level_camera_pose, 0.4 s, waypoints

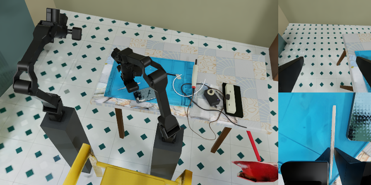R -66 1109 813, 2 100 -2, 38 -2 -92, 5. L -367 866 984, 16 64 75, 98 1 -21, 86. Camera 1148, 0 82 57, 100 0 0
R484777453502600498538498408005 L408717496516564575598501479086

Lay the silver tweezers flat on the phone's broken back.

R495776449502600498537498407000
